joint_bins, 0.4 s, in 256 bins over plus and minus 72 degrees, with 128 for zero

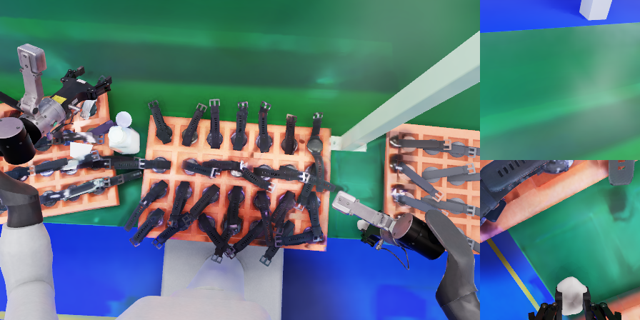R joints 94 103 -127 -121 16 42 47, 212 -398 45, 3 6 -100, 87 -49 0, 22. L joints -11 30 -7 -97 -18 54 -30, 551 301 159, 75 -33 -57, -33 -94 10, 71. Camera 244 -70 1010, 13 1 -99, 3 -100 0

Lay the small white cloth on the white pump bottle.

130 143 143 121 125 120 146 0 132 130 123 125 121 129 118 255
